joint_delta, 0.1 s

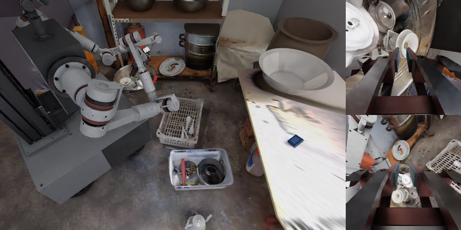R joints 150 -97 -131 -104 22 108 71, 480 47 479, 62 32 -72, -5 -89 -45, 22. L joints -132 -114 97 -51 3 137 75, 433 214 287, -66 11 -75, -74 12 67, 15. Camera -87 -827 1166, 42 48 -77, 75 -66 0

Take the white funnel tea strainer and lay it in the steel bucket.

R500500500500500500500501 L408493459603506479503501
